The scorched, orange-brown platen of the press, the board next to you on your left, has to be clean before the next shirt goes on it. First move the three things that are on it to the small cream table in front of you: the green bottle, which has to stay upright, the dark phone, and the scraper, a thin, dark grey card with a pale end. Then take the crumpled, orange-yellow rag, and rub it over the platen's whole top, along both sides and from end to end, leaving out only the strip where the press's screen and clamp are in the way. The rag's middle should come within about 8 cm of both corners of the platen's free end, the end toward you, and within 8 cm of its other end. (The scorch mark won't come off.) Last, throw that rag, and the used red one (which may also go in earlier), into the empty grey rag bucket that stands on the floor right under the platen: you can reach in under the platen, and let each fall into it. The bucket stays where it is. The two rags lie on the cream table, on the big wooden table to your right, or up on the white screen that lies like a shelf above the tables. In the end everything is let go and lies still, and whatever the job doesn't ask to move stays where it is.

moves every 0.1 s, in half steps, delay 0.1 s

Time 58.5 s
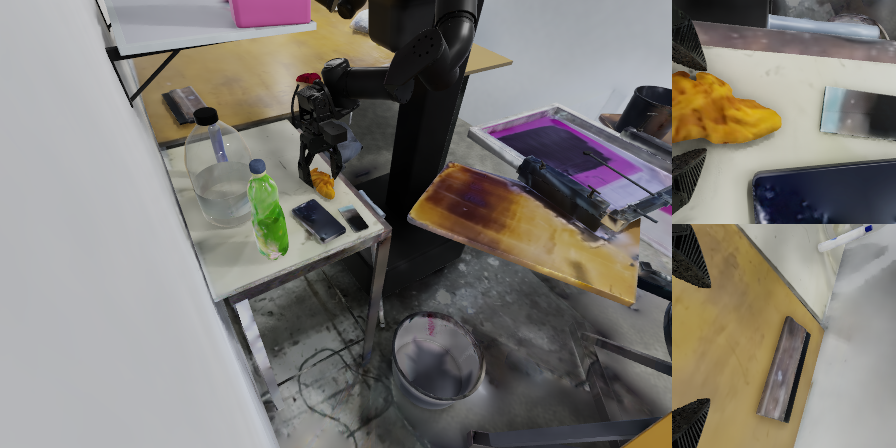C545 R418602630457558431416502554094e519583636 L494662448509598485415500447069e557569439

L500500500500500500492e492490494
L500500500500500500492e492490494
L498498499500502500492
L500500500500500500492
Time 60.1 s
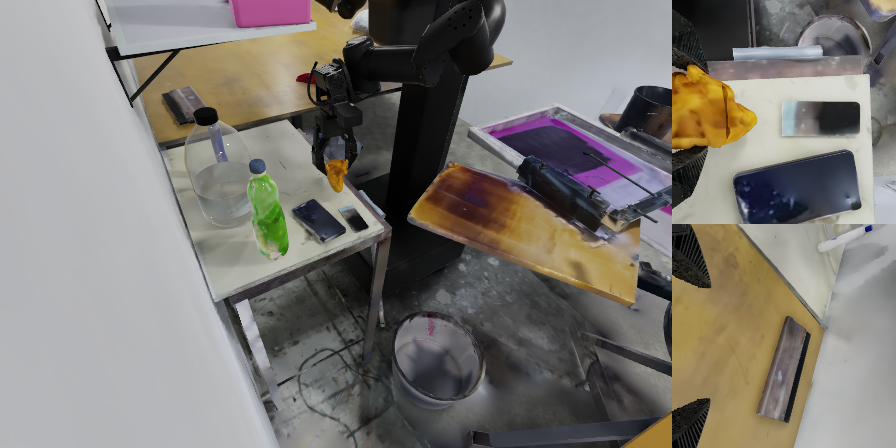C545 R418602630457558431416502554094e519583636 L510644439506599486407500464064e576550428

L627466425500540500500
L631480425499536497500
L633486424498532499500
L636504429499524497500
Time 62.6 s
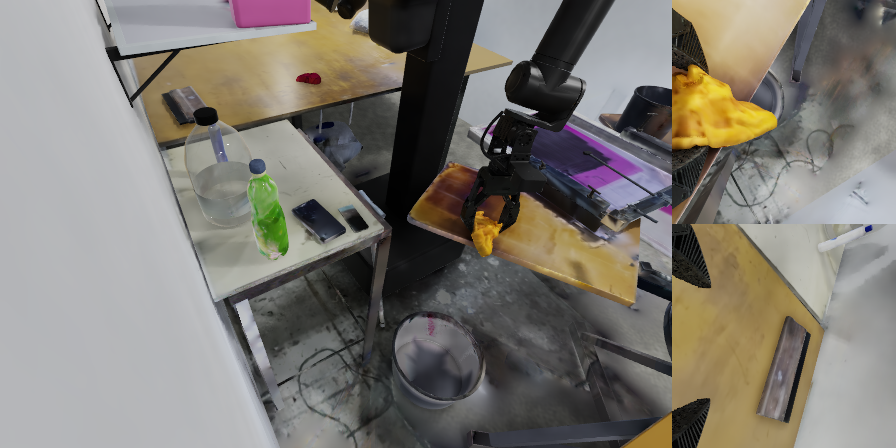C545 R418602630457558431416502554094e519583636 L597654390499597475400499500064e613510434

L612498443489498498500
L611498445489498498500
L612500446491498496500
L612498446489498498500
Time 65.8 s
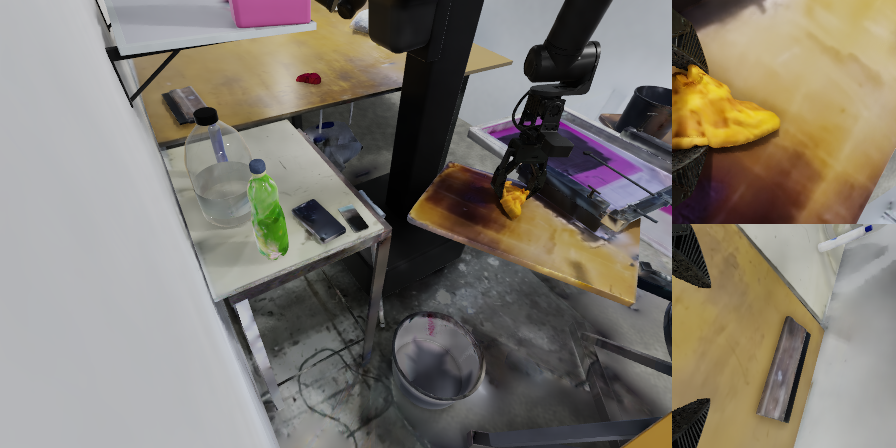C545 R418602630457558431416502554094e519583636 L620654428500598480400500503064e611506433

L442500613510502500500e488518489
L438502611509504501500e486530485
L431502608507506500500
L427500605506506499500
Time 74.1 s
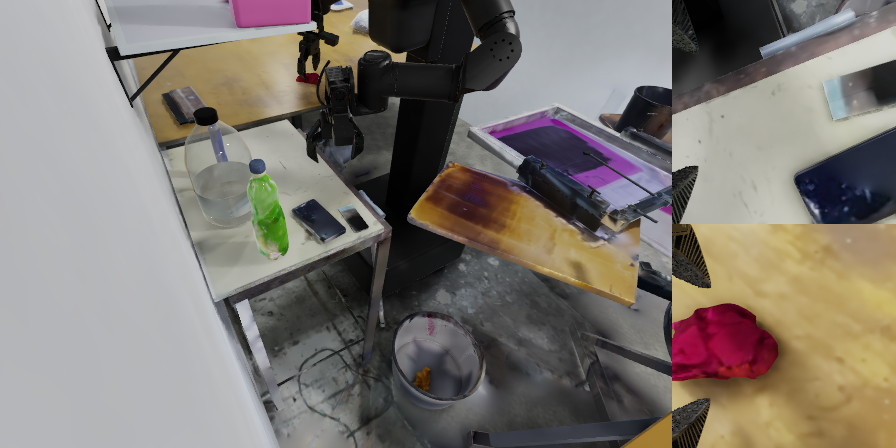C545 R474658632493600506456502410094e545554655 L501646453498599513402501483095e588571441

R512500482491500499500 L490498510
R510500490
R506500495
R501500496
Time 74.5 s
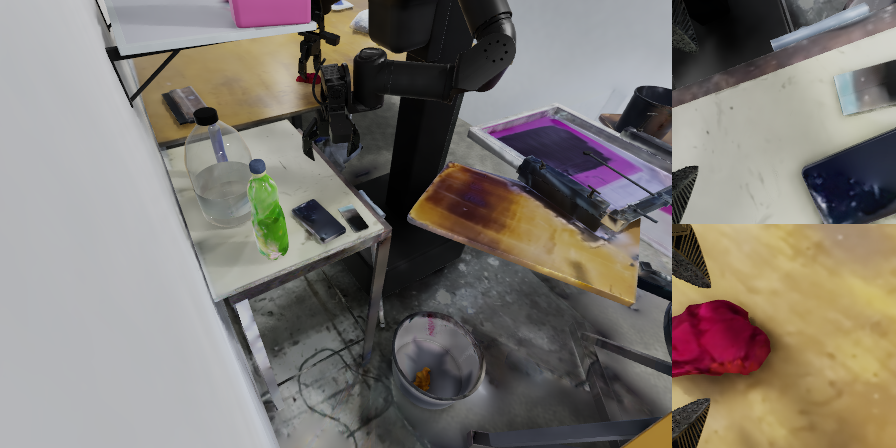C545 R476658630493600504456500410094e546554655 L499646455498599513402500481095e586571441

hold
hold
hold
hold
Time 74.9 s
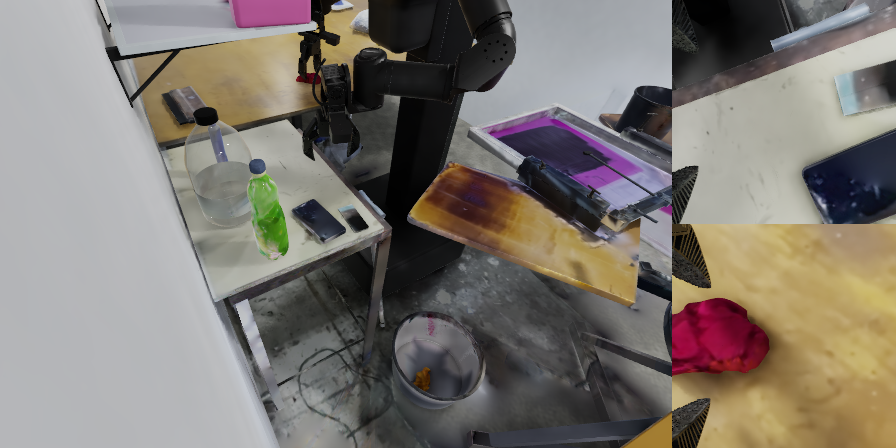C545 R476658629493600503456499410094e546553656 L499646455498599513402500481095e586571441

R503500502500496500495
R504500505500492500495
R504500508501492498495
R502498508501496498492
R500498507500500500492
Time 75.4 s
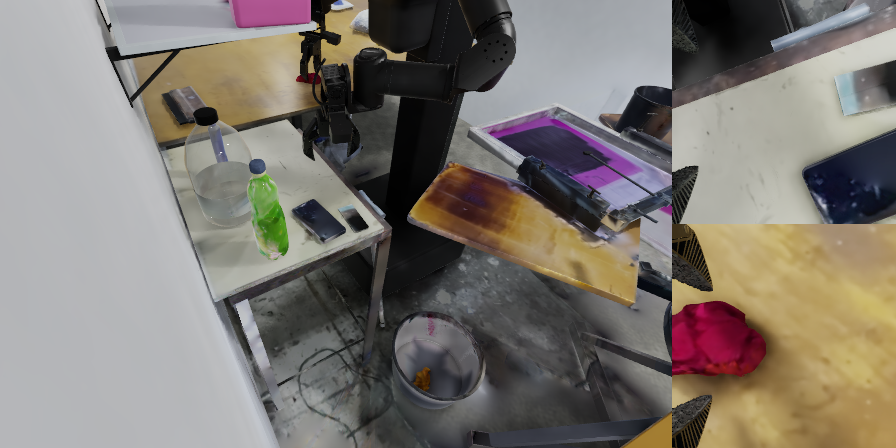C545 R477658630494600502459499409090e545552656 L499646455498599513402500481095e586571441

R499500504500500500492
R501500503502500501492
R499500502502502501492
R500500500500502500492
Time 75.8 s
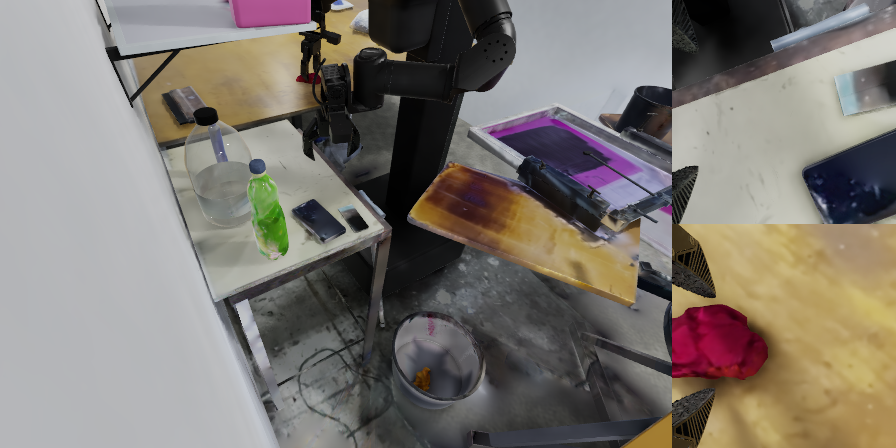C545 R476658630493600503459500409081e545552657 L499646455498599513402500481095e586571441

R500500500500500500492
R499500502500500500492
R500500500500502500492
R500500500500502500492
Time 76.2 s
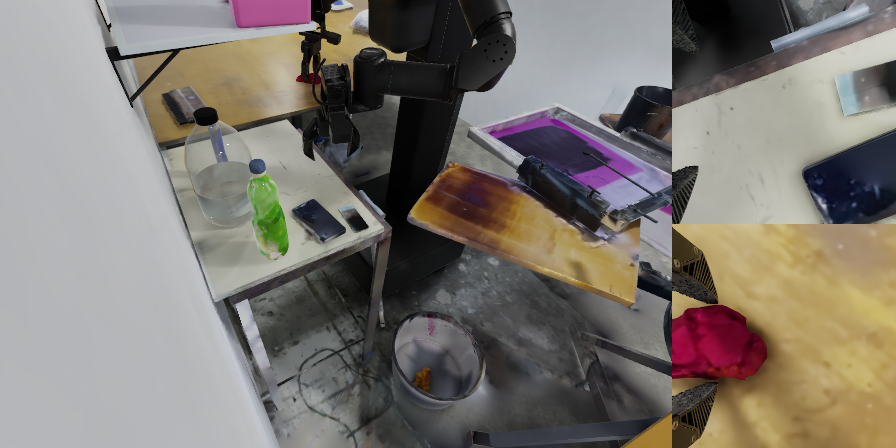C545 R477658630494600503459500409070e545552656 L499646455498599513402500481095e586571441

R498500499500502500492
R498500499500502500492
R500500500500500500492
R500500500500500500495
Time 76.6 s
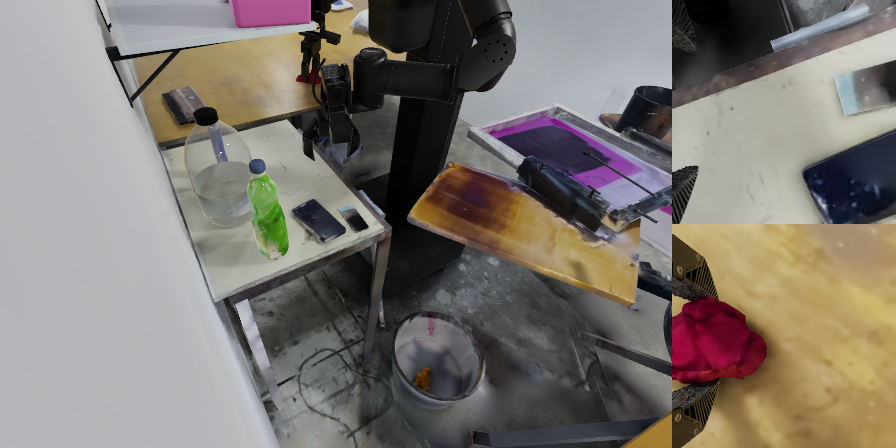C545 R476658630493600503458500409066e545552656 L499646455498599513402500481095e586571441

R500500500500500500495
R500500500500500500506
hold
R501478496
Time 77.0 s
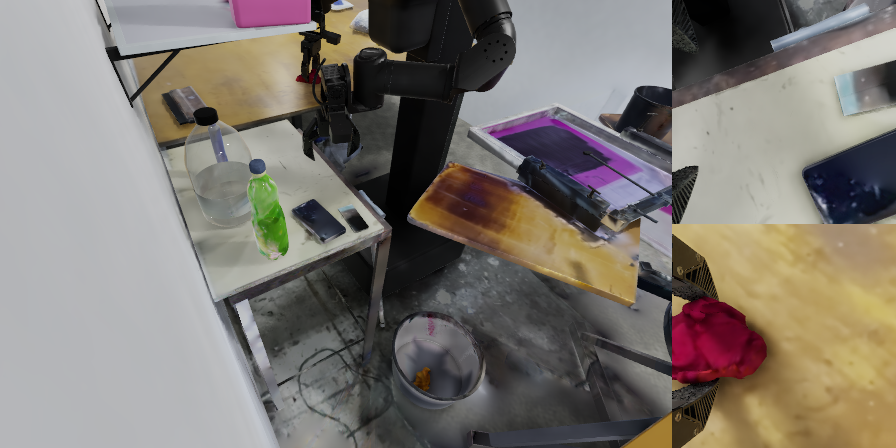C545 R476658630493600503458500409065e546552656 L499646455498599513402500481095e586571441

R499458487
R495430472497504501500
R491414460494510501500
R483428430492522502500
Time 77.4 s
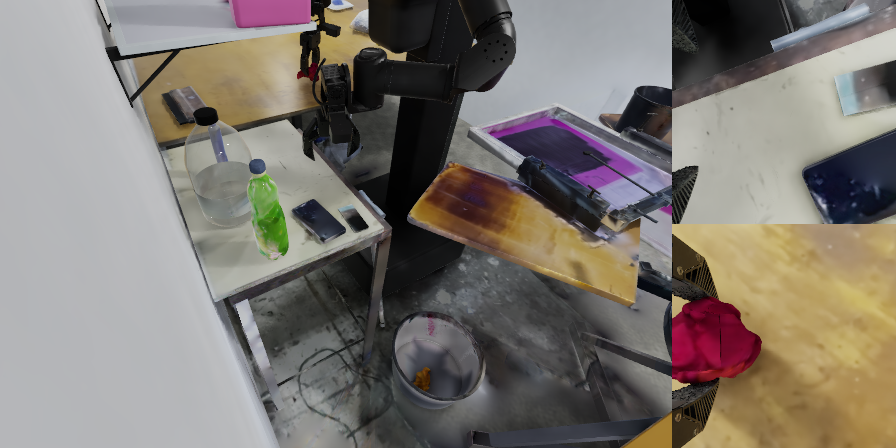C545 R476648626494600501456498410065e547551656 L499646455498599513402500481095e586571441

R480450406488532499500
R474468368486530495500
R467476351490528493500
R462486336492520494500
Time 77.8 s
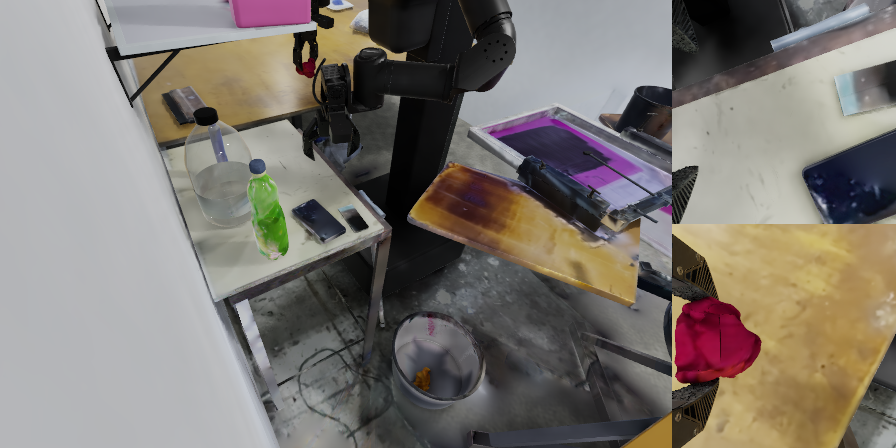C545 R473638604499600498435498424065e543563649 L499646455498599513402500481095e586571441

R461494330493514495500e402606438
R465500333494508498500e397592431
R467504339497504501500
R471508344497504501500
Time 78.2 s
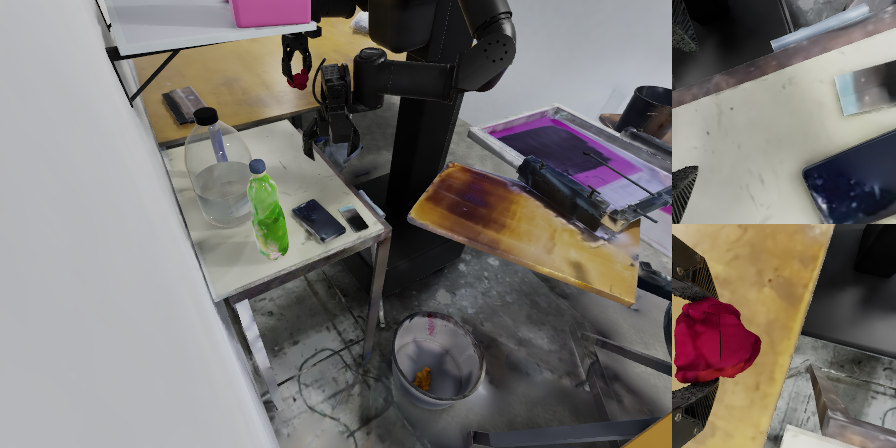C545 R467639575502600498428500431065e525580637 L499646455498599513402500481095e586571441

R473508341494506501500e340530451
R471510351498502503500
R467510354501500506500
R469512348499502504500e376508383
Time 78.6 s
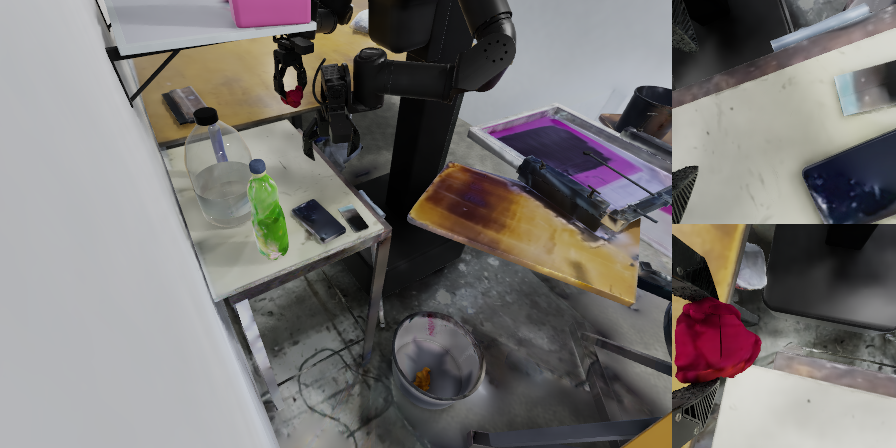C545 R464642548503600495424499435065e504587623 L499646455498599513402500481095e586571441

R464512347500502507500
R473532360498502506500
R485550378498502503500
R493558432e484498438
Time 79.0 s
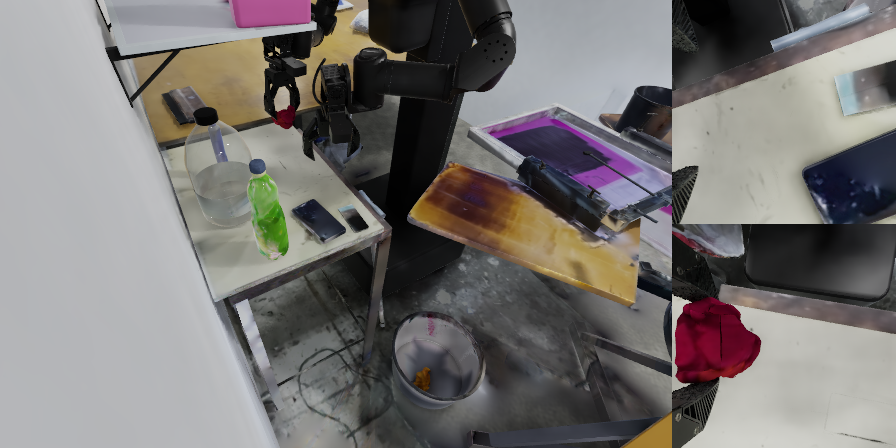C545 R459648521499600495423496437065e490590601 L499646455498599513402500481095e586571441

R499552470e483494476
R494530498
R498510503
hold
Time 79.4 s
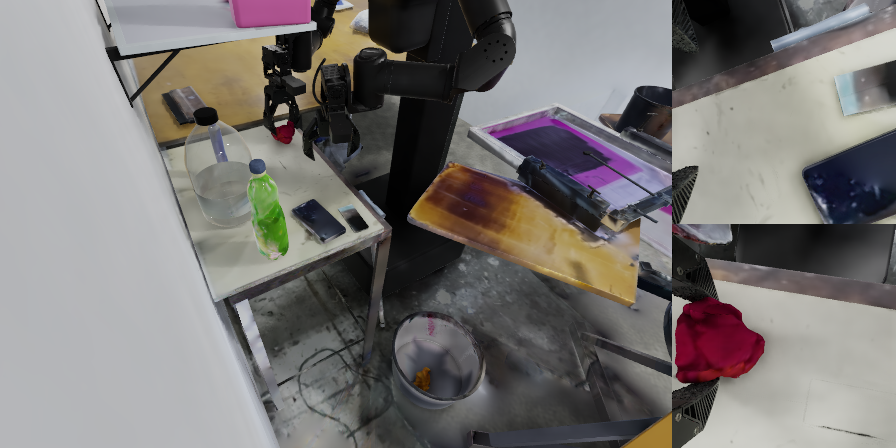C545 R458657514499600495423496437065e488590594 L499646455498599513402500481095e586571441

hold
R499500502500500500529 L500500500500500500492
R499500502500500500529 L500498500500500500492
R500500500500500500524 L500498500500500500493e495478479
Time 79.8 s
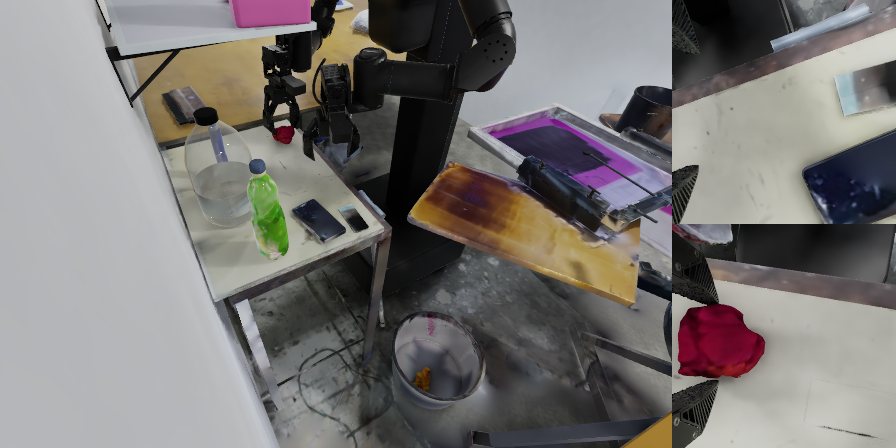C545 R458657515499600495423496437083e487589594 L499646455498599513402500481090e586570440

R500498500500500500511e476490503 Le493472475
R499480502e465484508 L492500504
R491458503 L485506519502496501500
R487448525 L464514553506488502500
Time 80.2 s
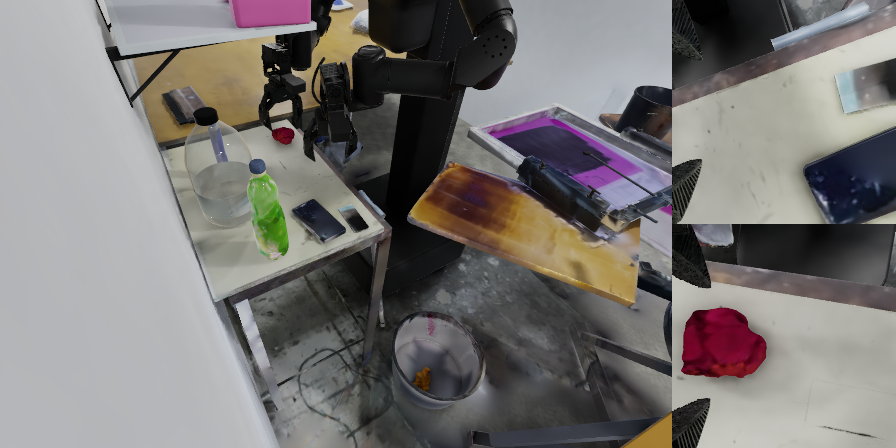C545 R458653515499600495423497437094e484587597 L498646457497599513402500480086e582570440

R485448550498500499500 L444520581506482502500e439534521
R471466594e465468597 L430520612506480502500e416544534
R467484623498502496500e472458626 L425516613502478501500
R462490646 L423512622503478502500
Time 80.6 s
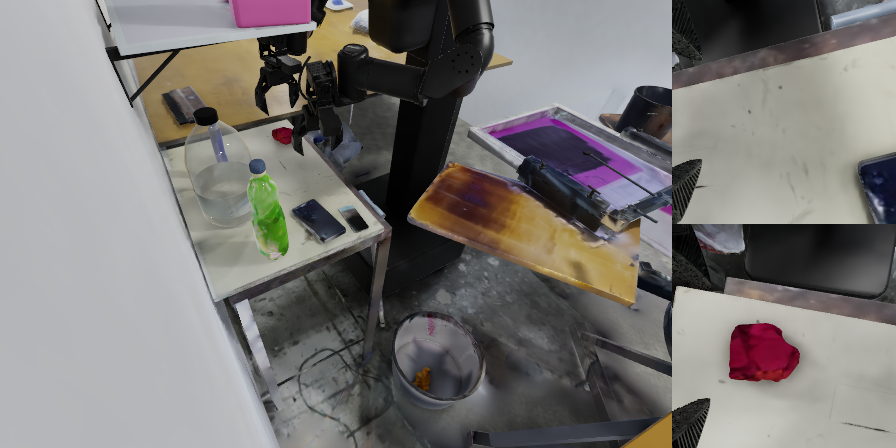C545 R455646527500600493423496436094e480583608 L487649472494599515406499467086e572577446

R466488649506502499500 L423510622502480501500
R472488650506502499500 L424508620501482498500e385518569
R471488648506502499500 L424506618499484497500e381504571
R473490642506502499500 L421502604497488501500
